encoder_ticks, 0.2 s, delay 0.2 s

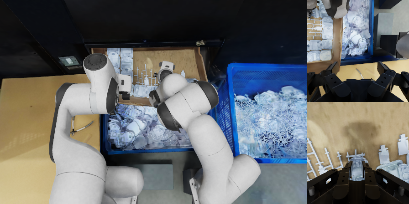R joints 36 51 -15 -115 6 189 -9, 630 -5 393, 45 1 -89, -19 -98 -10, 20. L joints 1 -41 0 -153 -1 111 45, 327 220 756, -1 -1 -100, -100 -1 1, 85. Camera 3 51 1622, 35 1 -94, 0 -100 -1
2463,2626,1875,740,2116,4194,1941,20,2055,1578,2044,306,2039,3317,2563,85

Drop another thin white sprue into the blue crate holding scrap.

2486,2634,1855,743,2124,4216,1956,20,2055,1578,2044,306,2039,3317,2563,85
